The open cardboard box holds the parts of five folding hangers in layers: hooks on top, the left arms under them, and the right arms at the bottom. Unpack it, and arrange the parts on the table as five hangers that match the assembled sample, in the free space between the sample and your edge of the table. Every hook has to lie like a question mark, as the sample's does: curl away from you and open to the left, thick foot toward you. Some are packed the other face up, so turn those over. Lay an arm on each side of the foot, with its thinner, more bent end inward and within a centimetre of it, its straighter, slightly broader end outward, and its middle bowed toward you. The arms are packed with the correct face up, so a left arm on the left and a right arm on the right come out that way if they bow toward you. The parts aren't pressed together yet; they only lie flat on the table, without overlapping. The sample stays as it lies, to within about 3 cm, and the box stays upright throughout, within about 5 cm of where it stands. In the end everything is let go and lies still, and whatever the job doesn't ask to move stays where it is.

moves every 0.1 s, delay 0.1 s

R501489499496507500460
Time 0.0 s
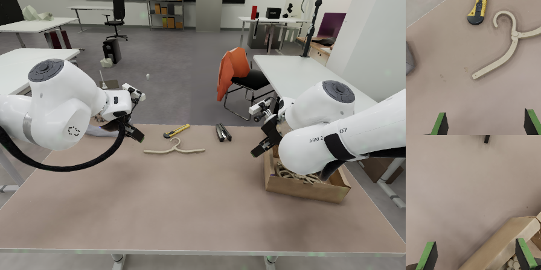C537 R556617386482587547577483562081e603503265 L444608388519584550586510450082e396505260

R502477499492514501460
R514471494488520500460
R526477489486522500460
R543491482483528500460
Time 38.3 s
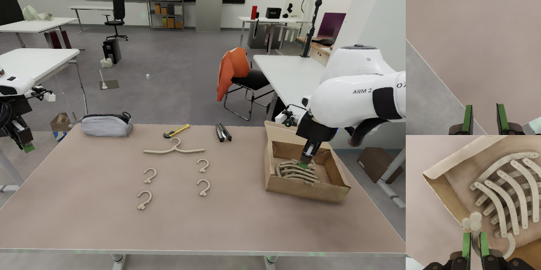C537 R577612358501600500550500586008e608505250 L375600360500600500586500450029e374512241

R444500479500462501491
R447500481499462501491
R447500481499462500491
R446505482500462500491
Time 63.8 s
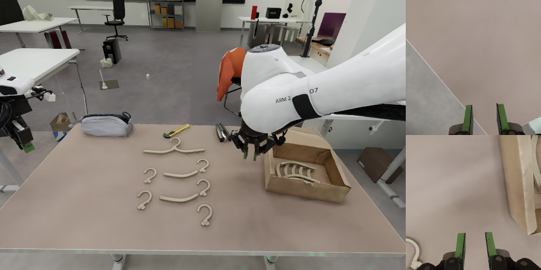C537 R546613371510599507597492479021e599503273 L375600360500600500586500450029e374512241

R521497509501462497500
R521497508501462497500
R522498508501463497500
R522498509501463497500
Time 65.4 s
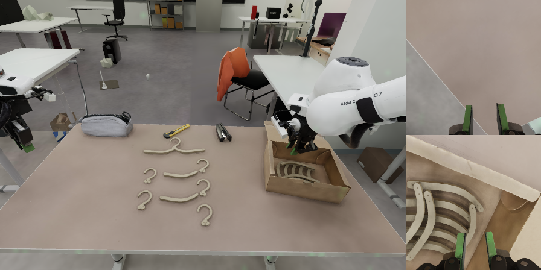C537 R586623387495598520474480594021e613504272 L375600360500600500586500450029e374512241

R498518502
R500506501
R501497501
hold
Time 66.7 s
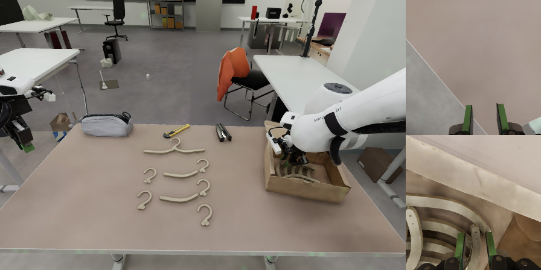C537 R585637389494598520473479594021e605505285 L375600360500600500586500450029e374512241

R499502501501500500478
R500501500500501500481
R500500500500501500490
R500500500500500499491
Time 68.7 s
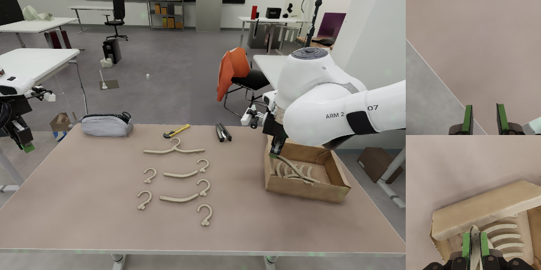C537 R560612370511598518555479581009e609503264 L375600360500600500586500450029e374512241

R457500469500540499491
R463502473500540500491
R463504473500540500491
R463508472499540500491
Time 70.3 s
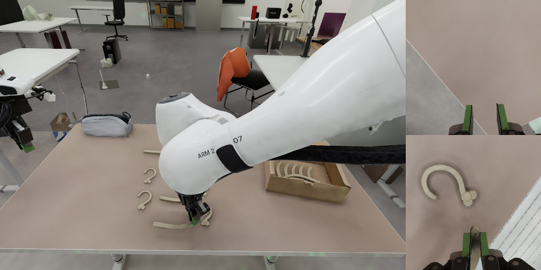C537 R499630324513598483558479421009e582508284 L375600360500600500586500450029e374512241

hold
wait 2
R498512502
R496525504
R498529503
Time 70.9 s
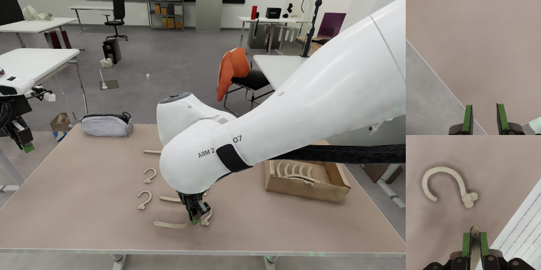C537 R499634324513598482558478421009e581508285 L375600360500600500586500450029e374512241

R501522501
R502509499
R501507499
R500504500501500500514
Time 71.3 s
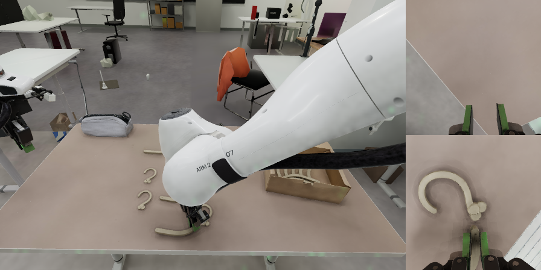C537 R499640324513598482558478421009e579510288 L375600360500600500586500450029e374512241

R500503501501500500511
R499501501501500500511
hold
hold
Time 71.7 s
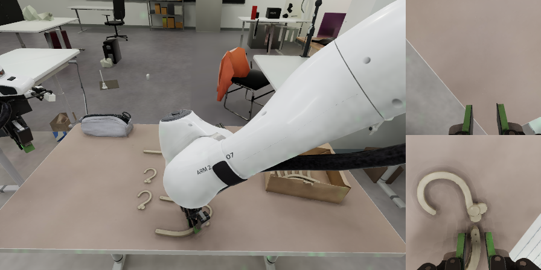C537 R499641324513598483558479421020e579510288 L375600360500600500586500450029e374512241

hold
hold
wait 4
R502487504
R503474507
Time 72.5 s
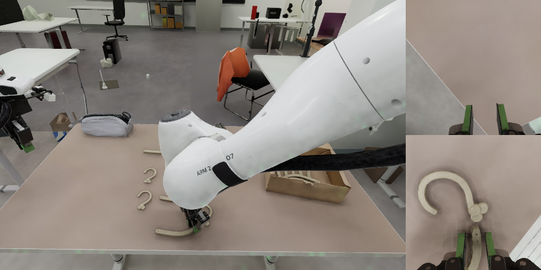C537 R499640325512598484558479421020e581509287 L375600360500600500586500450029e374512241

R525464514501505500500
R544467517501509500500
R560475521502512501500
R560478520502514501500
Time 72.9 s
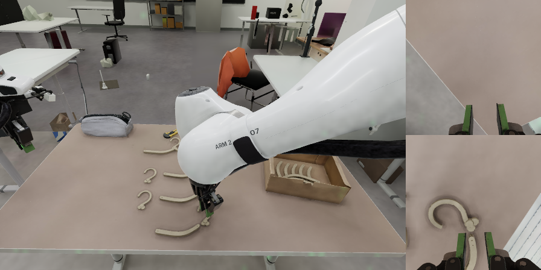C537 R514627332511598485548481414020e590506278 L375600360500600500586500450029e374512241

R560479520503516501500
R561479520503518501500
R561479520504520501500
R560479520504521501500
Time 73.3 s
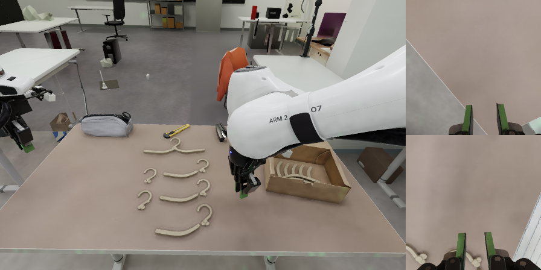C537 R539618342506599488523487404020e601503264 L375600360500600500586500450029e374512241

R560482521504521501500
R562486521504521500500
R563493522504521500500
R562496523504520500500
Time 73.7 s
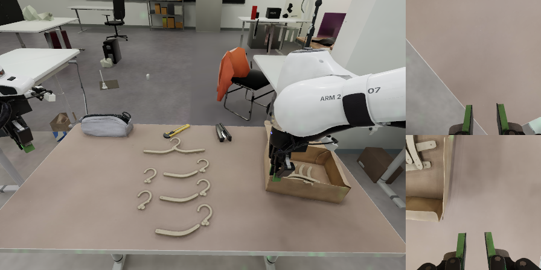C537 R564612351503600493491493401020e607504254 L375600360500600500586500450029e374512241

R562499524504519501500
R562500525504518501500
R562502524504515501500
R561503524503514500500
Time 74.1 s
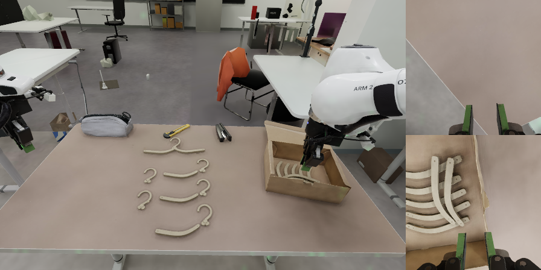C537 R590612361500600498465498406020e608505253 L375600360500600500586500450029e374512241

R548519520502510500500e492496520
R536533516501506500500e492495529
R514541508
R504537502
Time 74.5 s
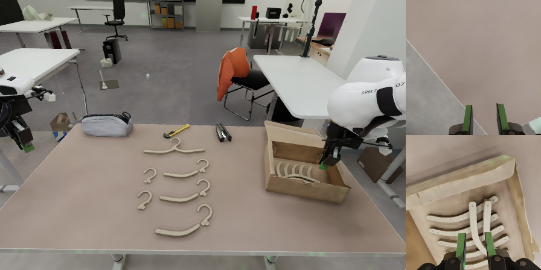C537 R606623368501600500455500411020e606504260 L375600360500600500586500450029e374512241

R498518500
R499505499
R500497500
R500499498
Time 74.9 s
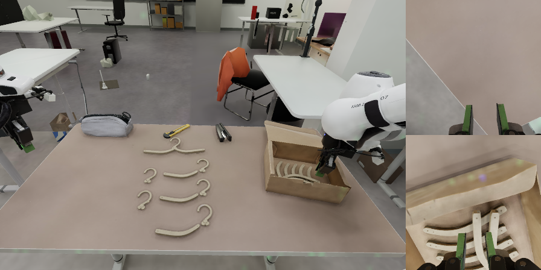C537 R606628368501600500456500410020e606503264 L375600360500600500586500450029e374512241

hold
hold
hold
hold
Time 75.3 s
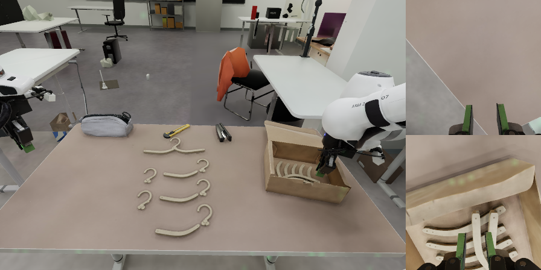C537 R606628368500600500455500410020e606503265 L375600360500600500586500450029e374512241

R500511500
R499524501
R499528503
R500522503
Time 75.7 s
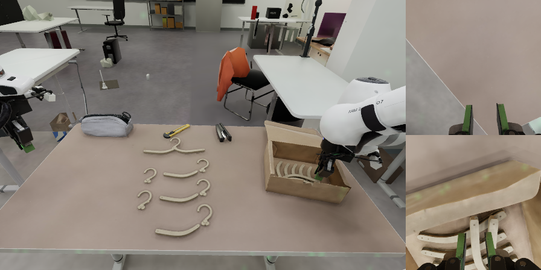C537 R606635367500600500455500410020e606503268 L375600360500600500586500450029e374512241

R500510502
R500507501
R499505502500500500480
R499503501500500500480
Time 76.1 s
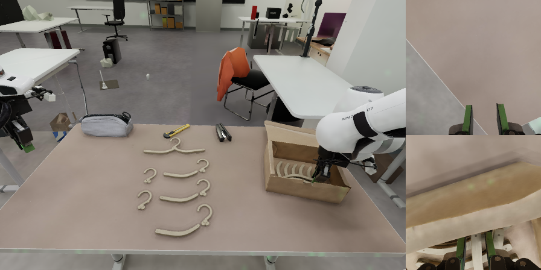C537 R606638368500600500455500410017e606503272 L375600360500600500586500450029e374512241

R499501501500500500482
R500500501501500500488
R500500501501500500488
R500501501500500500488
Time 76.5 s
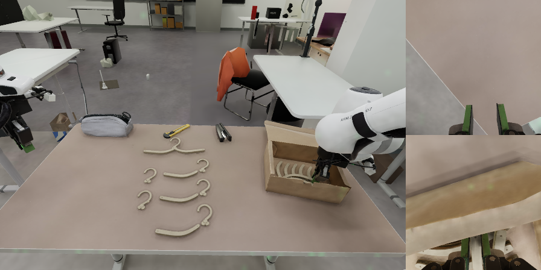C537 R606638368500600500456500410011e605503273 L375600360500600500586500450029e374512241

hold
hold
hold
hold
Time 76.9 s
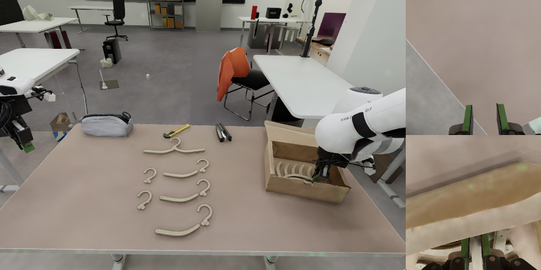C537 R606639368500600500455500410011e606503271 L375600360500600500586500450029e374512241

hold
R500485500
R500470500
R497446498500496500490
R495437496500493500490
R478448493500487500490
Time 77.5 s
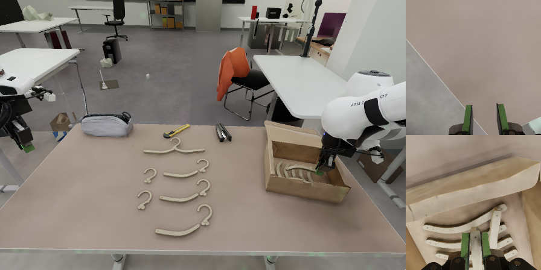C537 R604621368500600501460500408011e606503262 L375600360500600500586500450029e374512241

R463465490500483500490
R443488487500477499490
R438495485500473500490
R436499484500469500490
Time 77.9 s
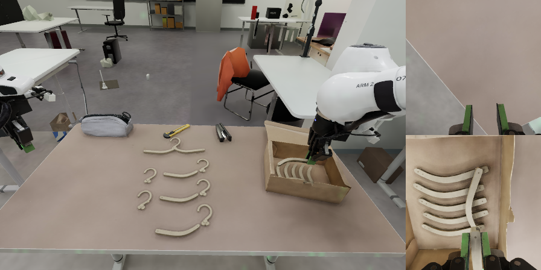C537 R583612364500600500493500400011e608504254 L375600360500600500586500450029e374512241

R437499485500467500490
R437499487500464500490
R437500488500463500490
R440500489500463500490
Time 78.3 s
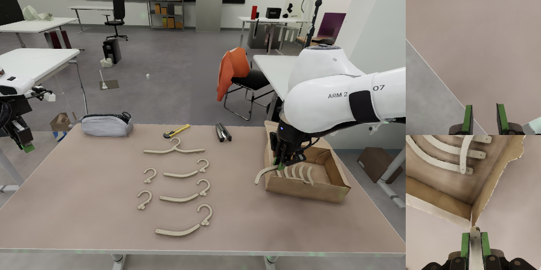C537 R557612358500600500545500411011e607504257 L375600360500600500586500450029e374512241

R442499488500463500490
R444499489500463500490
R445499490500462500490
R445500489500462500490
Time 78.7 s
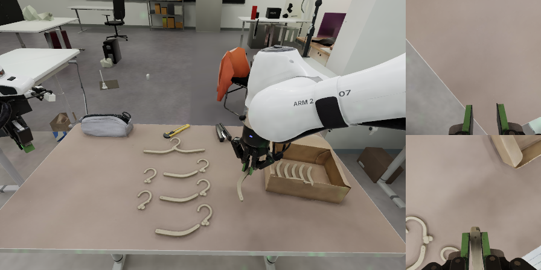C537 R532612352500600500586500449011e603503266 L375600360500600500586500450029e374512241

R445499490500463500490
R445499490500463500490
R446499491500462500490
R445499489500462499490
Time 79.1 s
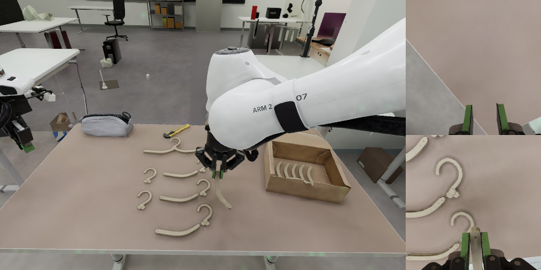C537 R509612347500600500600500504011e594504275 L375600360500600500586500450029e374512241

R444498490500463499490
R441498489500463500490
R440499489500462500490
R438499489501463500490
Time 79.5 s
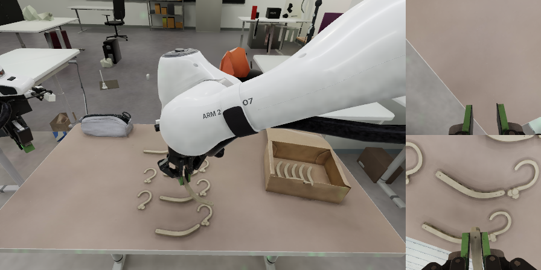C537 R484613342499600500582501558011e582508284 L375600360500600500586500450029e374512241

R435498488501465499490
R435498489500467499490
R435498489500469499490
R435497489500473500490
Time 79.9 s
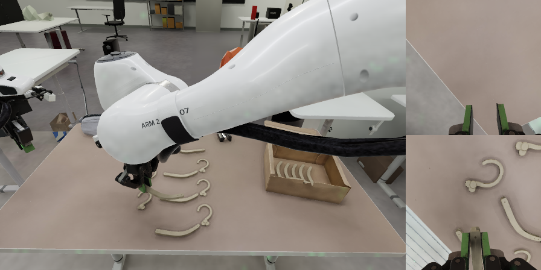C537 R457613337500600500544500590011e566518293 L375600360500600500586500450029e374512241

R435497488501476499490
R445496491501482499490
R454497494500488499490
R478495499500495500490
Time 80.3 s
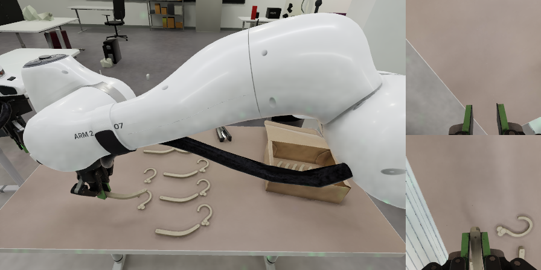C537 R434614332500600500517500598011e551531298 L375600360500600500586500450029e374512241

R494495501
R503496502
R502497502
R500498501
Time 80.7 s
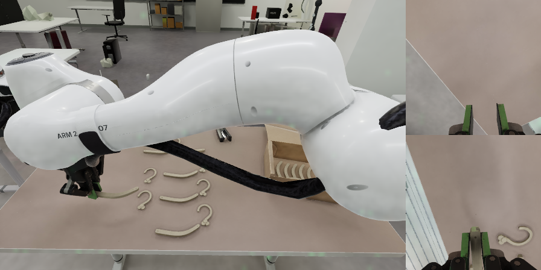C537 R433613332500600500516500599011e547535298 L375600360500600500586500450029e374512241

R500498502
R500498501
hold
hold
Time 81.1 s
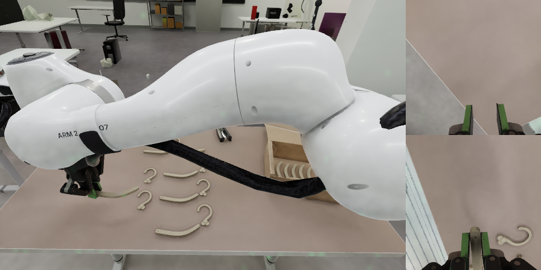C537 R432613332500600500517500599011e546537299 L375600360500600500586500450029e374512241

hold
R491510503
R481520506
R477535507
R481541506
R491543503
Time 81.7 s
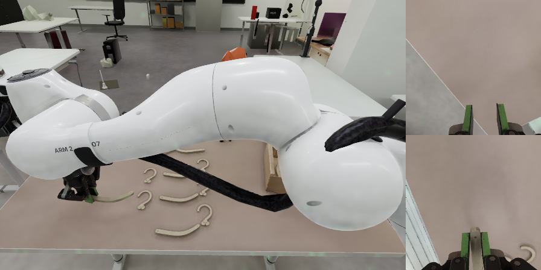C537 R426625334500600500517500599011e541545300 L375600360500600500586500450029e374512241

R496544502
R500535501
R499524500
R499511500
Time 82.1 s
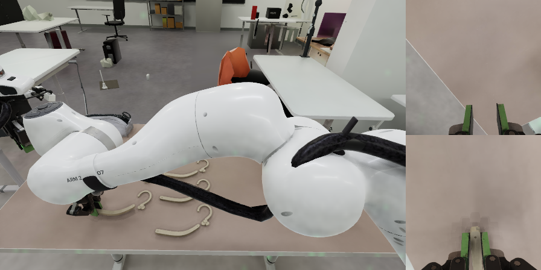C537 R425640334500600500517500599011e538551302 L375600360500600500586500450029e374512241

R499508500
R500505501500501500514
R500503501500501500509
R499501500500500500509
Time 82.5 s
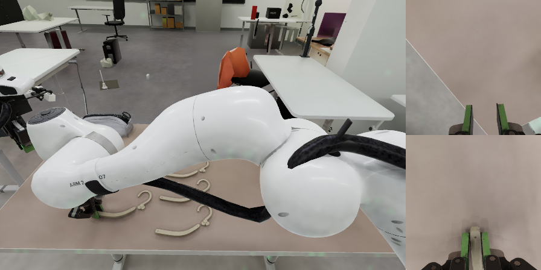C537 R425642335500600500518500598018e538551302 L375600360500600500586500450029e374512241

hold
hold
hold
hold
hold
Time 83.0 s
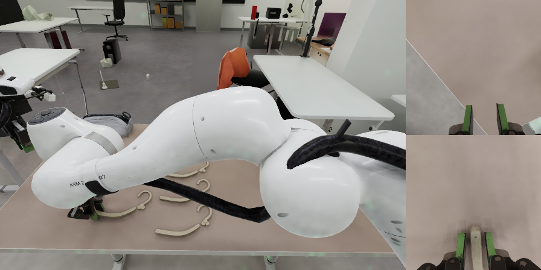C537 R425642334500600500517500598020e538551302 L375600360500600500586500450029e374512241

hold
R504487501
R508473502
R533468506
R554475510
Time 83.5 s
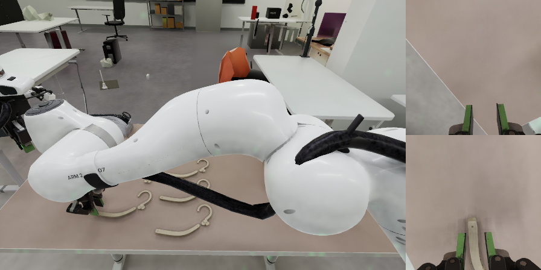C537 R429633336501600500517500598020e544544302 L375600360500600500586500450029e374512241

R570487514
R570489513
R569490510499499501500
R568489511
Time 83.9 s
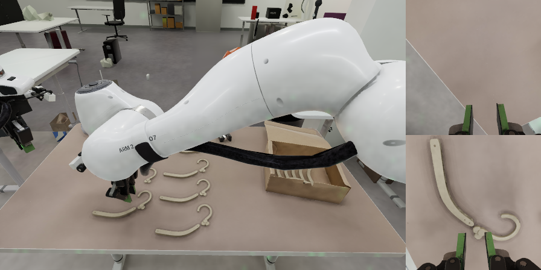C537 R457627342501600500517500599020e562524300 L375600360500600500586500450029e374512241

R568489512
R568490512499499501500
R568490511
R568489512
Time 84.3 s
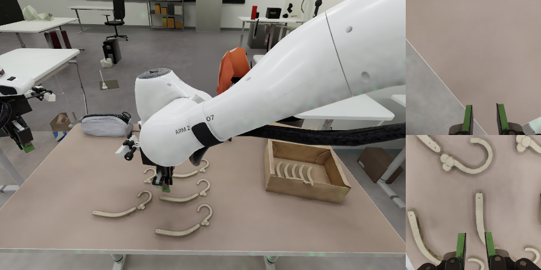C537 R485622348500600498516502599020e579511291 L375600360500600500586500450029e374512241

R568489512500499500500
R568490512
R568490513499499500500
R568490512
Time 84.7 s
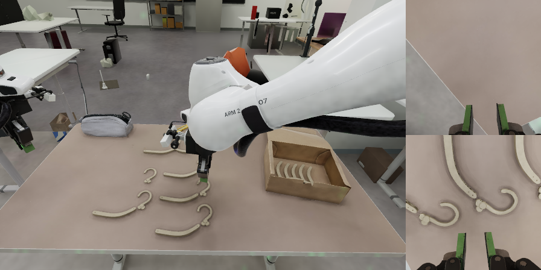C537 R513618354500600498515502599020e591505279 L375600360500600500586500450029e374512241

R568490512499499501500
R568490512
R568492512499499500500
R568492512
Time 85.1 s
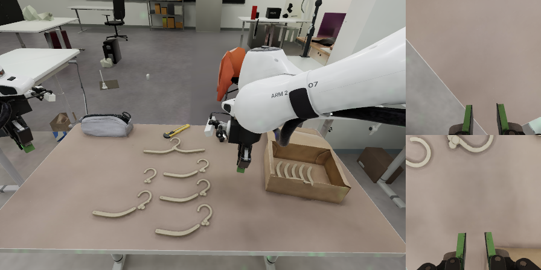C537 R540613360499600497515504599020e600503268 L375600360500600500586500450029e374512241

R568496513
R569498513499499500500
R569501513
R569502514
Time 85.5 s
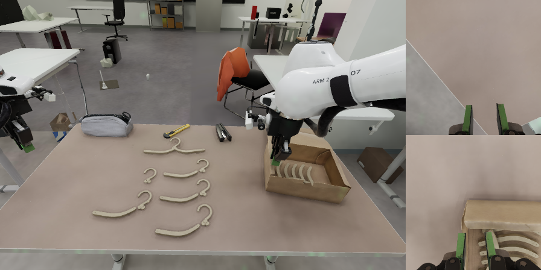C537 R569612366498600495514505599020e605503263 L375600360500600500586500450029e374512241

R558517511
R545532507
R522543504
R508542502
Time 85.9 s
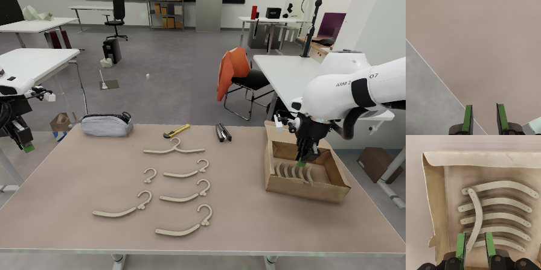C537 R588622369499600495514506599020e606503266 L375600360500600500586500450029e374512241

R499522500
R500507499
R501497499
R501499498
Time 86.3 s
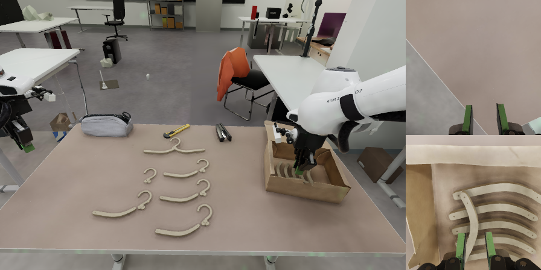C537 R587627370499600495514505599020e605503271 L375600360500600500586500450029e374512241

R501501498
R500501498
hold
hold
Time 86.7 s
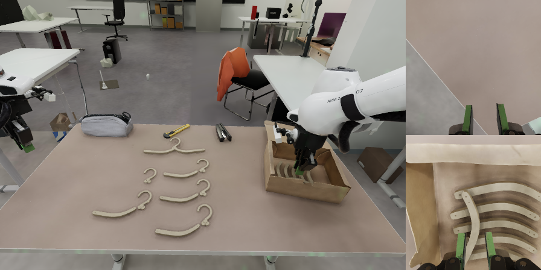C537 R587628369499600495514505599020e605503271 L375600360500600500586500450029e374512241

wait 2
R500512500500501500500
R500525500500503500500
R500529500
R499522501
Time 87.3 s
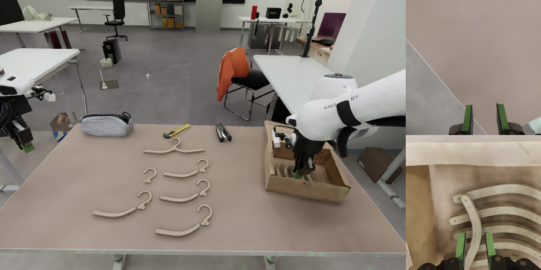C537 R588636369499600495516505599020e605503273 L375600360500600500586500450029e374512241

R499509501
R499507500
R499505501500500500479
R499503501500500500479
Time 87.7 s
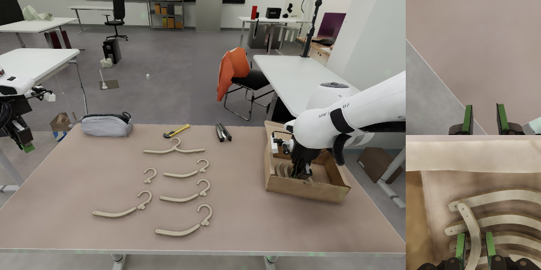C537 R588638369499600495516505599018e604504277 L375600360500600500586500450029e374512241

R499501501500500500482
R499500501500500500488
R499500501500500500488
R499500501500500500488
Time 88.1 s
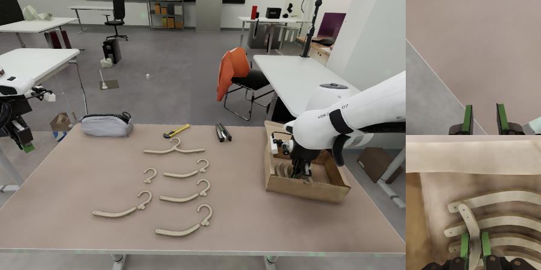C537 R587639369499600495516505599011e604504275 L375600360500600500586500450029e374512241

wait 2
R500484500
R500468500
R497444498500504500490
R493435497499508500490
R473450495499514500490
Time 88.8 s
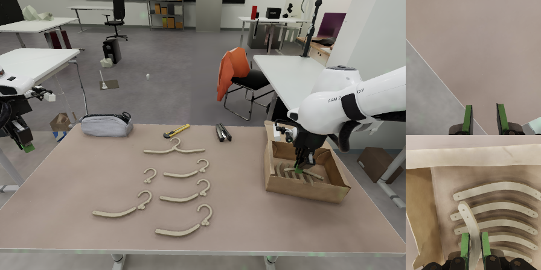C537 R586619369499600496522504597011e605503268 L375600360500600500586500450029e374512241

R455469495499519500490
R437492494500525500490
R432497494500530500490
R430501495499534500490
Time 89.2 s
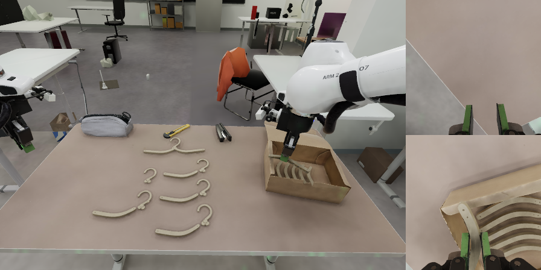C537 R563611367497600496555505583011e604503265 L375600360500600500586500450029e374512241

R430503496499536500490
R432504497500538500490
R434506496500539500490
R438509495500539500490
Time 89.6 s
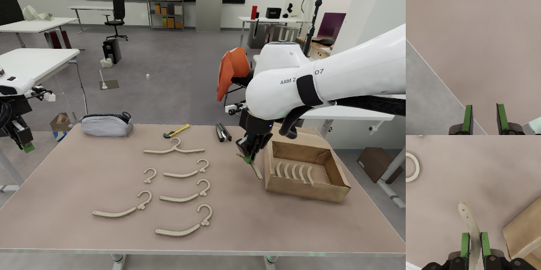C537 R535613365495600498591505541011e598504272 L375600360500600500586500450029e374512241

R462506498500524500490
R464507499501522499490
R478503500500518500490
R460507497500522499490
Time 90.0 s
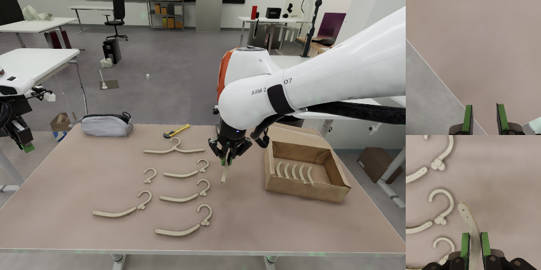C537 R518616364495600500600505507011e593505279 L375600360500600500586500450029e374512241

R476505500500517500490
R463506499501521499490
R475504499500518500490
R462506499501522499490
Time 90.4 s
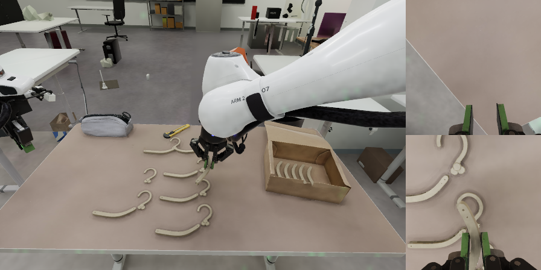C537 R505618363495600501597505478011e588507286 L375600360500600500586500450029e374512241

R475504500500518500490
R461507498501522499490
R474505499500518500490
R458507499501522499490
